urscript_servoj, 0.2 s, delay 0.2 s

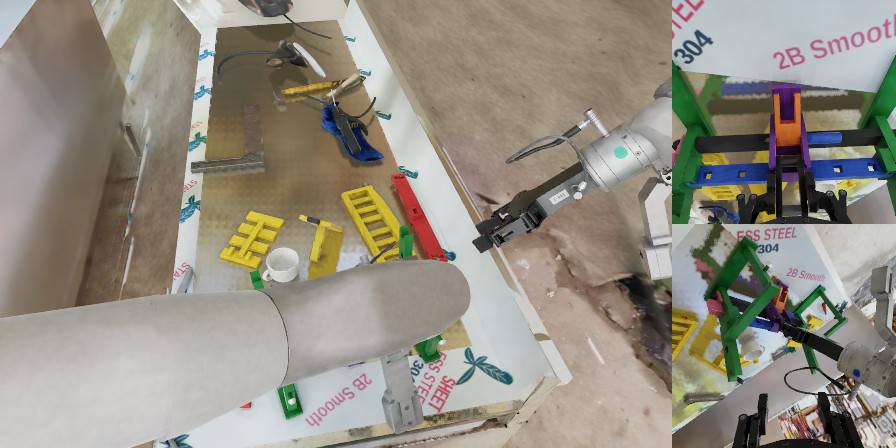R joints 137 49 -130 -75 -94 -53 -71, 458 -181 280, 7 68 -73, -78 49 39, 47. L joints -130 2 124 -92 -12 4 -63, 471 -3 105, 49 10 -87, -21 98 0, 28. Camera 121 71 694, 68 -10 -73, -15 -99 0
servoj([2.3980, 0.8467, -2.2749, -1.3007, -1.6349, -0.9330, -1.2307]) # right
rq_move(84) # right
servoj([-2.2730, 0.0317, 2.1670, -1.6057, -0.2165, 0.0630, -1.0974]) # left
rq_move(152) # left

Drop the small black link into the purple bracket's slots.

rq_move(81) # right
servoj([-2.2182, 0.0637, 2.1480, -1.4605, -0.2906, -0.1401, -1.1410]) # left
rq_move(255) # left
